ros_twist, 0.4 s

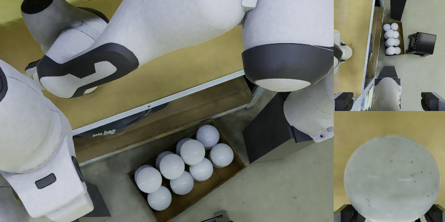R 268 183 593, -16 -1 -99, 8 -100 0, 77. L 8 211 905, 2 1 -100, -99 -13 -2, 78. Camera -130 93 1409, 28 -10 -95, -34 -94 0

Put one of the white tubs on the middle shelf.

right_twist: {linear: {x: 0.000, y: -0.001, z: -0.001}, angular: {x: 0.02, y: 0.01, z: 0.00}}
right_gripper: {position: 0.060}
left_twist: {linear: {x: 0.000, y: 0.000, z: 0.000}, angular: {x: 0.00, y: 0.00, z: 0.00}}
left_gripper: {position: 0.078}
